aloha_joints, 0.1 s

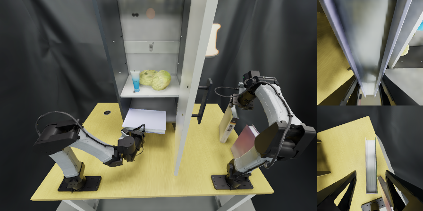R joints -13 80 93 -75 4 6, 304 -478 278, 45 -16 -88, -33 -94 1, 66. L joints -77 95 32 61 -61 -90, 225 78 182, 96 -28 -2, 1 -4 100, 36. Camera -250 -5 723, 79 -1 -61, -1 -100 0
[-1.348, 1.658, 0.556, 1.065, -1.060, -1.568, 0.37, -0.220, 1.395, 1.627, -1.305, 0.062, 0.102, 0.67]

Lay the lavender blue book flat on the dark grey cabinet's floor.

[-1.245, 1.775, 0.663, 1.107, -0.985, -1.563, 0.00, -0.220, 1.395, 1.627, -1.305, 0.062, 0.102, 0.67]
